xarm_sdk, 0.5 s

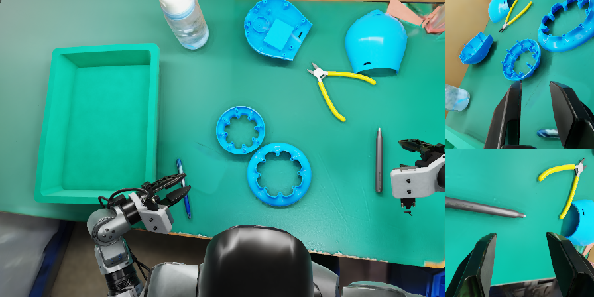R 239 -247 114, 38 38 -84, 86 20 48, 45. L 160 179 120, 52 -74 -43, -78 -20 -59, 25. Camera 151 1 851, 11 14 -98, 6 -99 -13
right.set_servo_cartesian([239.1, -246.7, 113.7, 150.6, -14.7, 111.0])
right.set_gripper_position(470)
left.set_servo_cartesian([159.9, 179.4, 119.6, -126.3, -43.1, -118.4])
left.set_gripper_position(258)

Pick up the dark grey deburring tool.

right.set_servo_cartesian([239.6, -241.6, 102.5, 153.6, 2.9, 127.6])
right.set_gripper_position(461)
left.set_servo_cartesian([159.9, 150.7, 104.1, -129.0, -31.3, -130.1])
left.set_gripper_position(249)
